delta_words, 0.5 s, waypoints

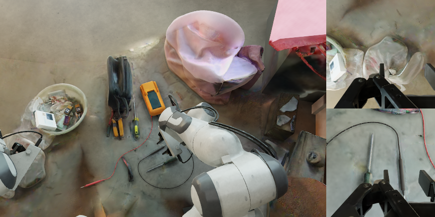R -5 1232 342, -51 84 -19, -47 -8 88, 49. L -504 973 198, -9 99 4, -42 0 -91, 63. Camera 1315, 0 92 40, 100 0 0

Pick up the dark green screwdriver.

R right 59 down 1 near 17 tipnear 4 cw 3 open 1 L right 0 close 1
